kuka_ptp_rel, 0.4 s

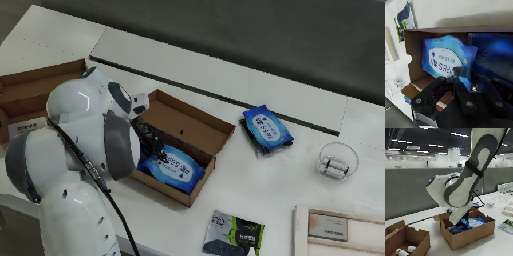R joints 33 40 -6 -108 -29 121 56, 515 141 64, -10 -59 -80, 12 79 -60, 25. Camera -11 -160 1253, 47 17 -86, 34 -94 0

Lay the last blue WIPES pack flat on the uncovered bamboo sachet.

PTP_REL {A1 0.05, A2 -3.97, A3 0.48, A4 -0.27, A5 0.45, A6 -3.52, A7 -1.35}
GRIP(0.1)
